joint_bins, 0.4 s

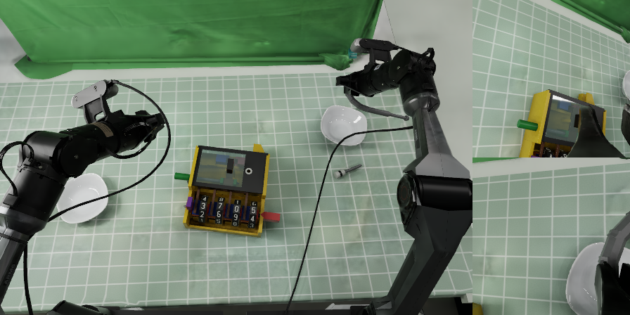R joints -6 122 -111 17 59 -10, 532 -288 161, 45 20 -87, 7 -98 -19, 13. L joints -16 73 -73 -11 49 -26, 344 163 294, 64 -33 -70, 8 -87 48, 28. Camera -1 -1 860, 44 0 -90, 0 -100 0

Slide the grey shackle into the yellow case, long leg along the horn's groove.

134 110 138 143 135 120 0 118 144 106 116 124 115 73
